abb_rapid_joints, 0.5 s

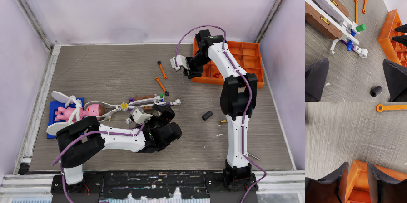R joints 10 131 119 -68 -29 -94, 474 -167 92, 6 51 -86, 95 24 21, 32. L joints -70 106 56 -2 -66 -103, 274 -31 92, 94 8 -33, 32 -57 76, 88. Camera -162 -9 962, 49 1 -87, -1 -100 -2
T_ROB_R: MoveAbsJ [10.0,131.2,119.1,-68.0,-28.8,-94.2], vmax, fine, tool0;
T_ROB_R: g_MoveTo 31.9;
T_ROB_L: MoveAbsJ [-69.9,106.3,56.2,-2.0,-65.9,-103.1], vmax, fine, tool0;
T_ROB_L: g_MoveTo 88.5;

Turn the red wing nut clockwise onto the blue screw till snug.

T_ROB_R: MoveAbsJ [7.1,135.7,130.1,-78.1,-9.1,-102.9], vmax, fine, tool0;
T_ROB_R: g_MoveTo 32.6;
T_ROB_L: g_MoveTo 89.4;
